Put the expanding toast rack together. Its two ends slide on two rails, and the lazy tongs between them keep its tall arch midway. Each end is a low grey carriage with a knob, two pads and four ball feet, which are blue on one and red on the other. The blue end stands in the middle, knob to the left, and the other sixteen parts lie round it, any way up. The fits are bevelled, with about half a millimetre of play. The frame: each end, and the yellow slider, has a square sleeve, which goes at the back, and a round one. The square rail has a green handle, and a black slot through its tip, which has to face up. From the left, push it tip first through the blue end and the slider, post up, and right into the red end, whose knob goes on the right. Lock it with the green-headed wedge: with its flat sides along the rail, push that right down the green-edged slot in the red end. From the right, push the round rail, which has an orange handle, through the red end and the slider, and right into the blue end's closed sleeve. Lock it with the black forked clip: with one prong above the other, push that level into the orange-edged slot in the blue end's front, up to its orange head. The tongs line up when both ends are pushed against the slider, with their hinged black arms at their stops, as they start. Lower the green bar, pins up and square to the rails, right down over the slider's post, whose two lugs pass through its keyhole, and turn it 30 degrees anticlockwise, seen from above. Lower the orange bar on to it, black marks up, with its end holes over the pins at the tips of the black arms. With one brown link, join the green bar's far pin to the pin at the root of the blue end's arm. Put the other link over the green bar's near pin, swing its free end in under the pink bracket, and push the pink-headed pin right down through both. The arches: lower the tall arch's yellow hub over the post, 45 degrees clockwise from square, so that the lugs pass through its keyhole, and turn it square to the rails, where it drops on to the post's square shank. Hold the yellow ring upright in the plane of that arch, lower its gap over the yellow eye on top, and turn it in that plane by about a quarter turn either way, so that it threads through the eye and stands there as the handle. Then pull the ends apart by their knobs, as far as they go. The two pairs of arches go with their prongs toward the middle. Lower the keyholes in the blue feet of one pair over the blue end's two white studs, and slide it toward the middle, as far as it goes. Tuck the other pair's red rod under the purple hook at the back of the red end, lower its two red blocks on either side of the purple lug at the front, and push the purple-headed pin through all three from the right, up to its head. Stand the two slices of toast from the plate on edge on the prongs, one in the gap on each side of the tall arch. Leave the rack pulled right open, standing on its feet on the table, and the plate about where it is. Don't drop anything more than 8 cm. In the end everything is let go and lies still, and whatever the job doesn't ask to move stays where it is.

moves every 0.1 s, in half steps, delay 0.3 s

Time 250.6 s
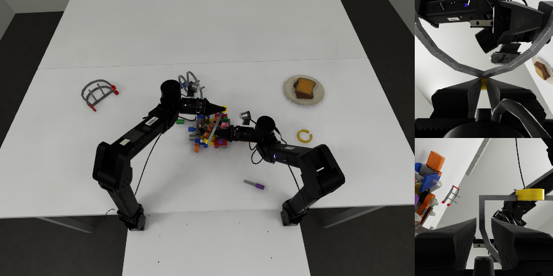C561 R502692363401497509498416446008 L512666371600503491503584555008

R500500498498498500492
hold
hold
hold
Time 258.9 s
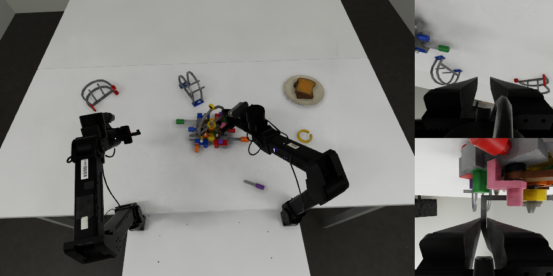C561 R513700393436533570426500432008 L424685359512575565402521494020

R500506500
R500506498
R500506498
R500506500
R500506500
R500506498
R500504498
R500504498
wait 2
R496500504500488500493
R492496508500478500493
R484496509500468498493
R484496509502464498493
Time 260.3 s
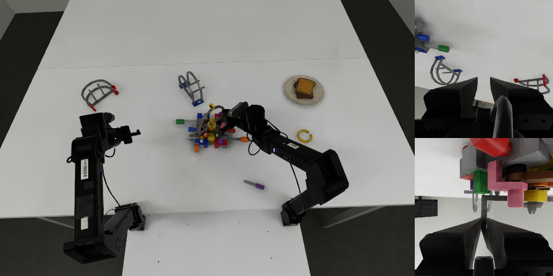C561 R513700394435534569427500432008 L424685359512575565402521494020

R482496509502462500493
R480496509502460500493
R480498505502460500493
R480498505502460500493
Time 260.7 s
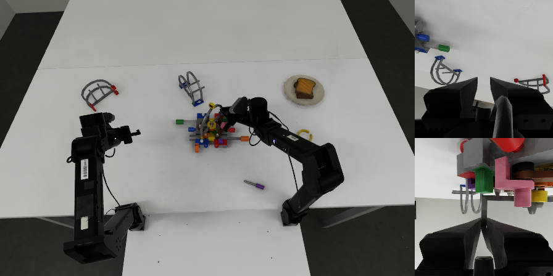C561 R510700396423534553444500417008 L424685359512575565402521494020

R480498503502460500493
R480498501502460500493
R482496499502464500493
R484496497502468502493
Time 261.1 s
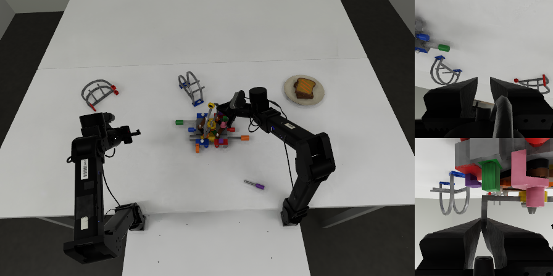C561 R506701398412535531466499406008 L424685359512575565402521494020

R488496495502474502493
R490496496502478502493
R492498496502482502493
R492500496502484502493
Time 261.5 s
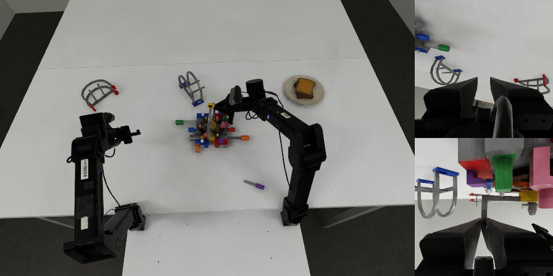C561 R503701399407535514485499401008 L424685359512575565402521494020

R496504496502490502493
R498510496500494502493
R500510498
R500508498
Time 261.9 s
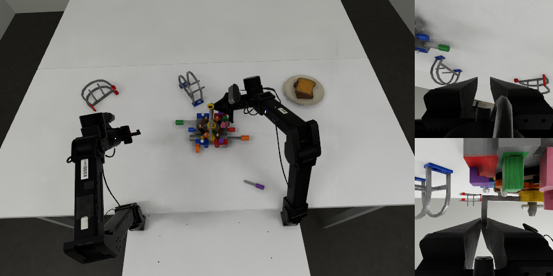C561 R501701399406535506494501400008 L424685359512575565402521494020

R500508498
R500508498
R500506498
R500506498
